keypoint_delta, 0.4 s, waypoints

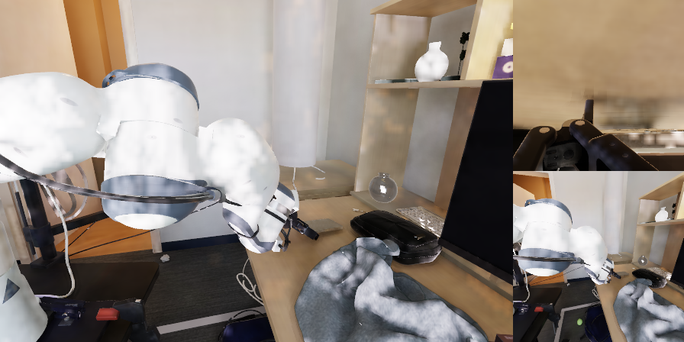R 179 462 778, 68 64 36, -47 0 88, 74. Camera 471, 0 30 95, 100 0 0

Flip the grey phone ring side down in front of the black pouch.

R499499497507500490493499515
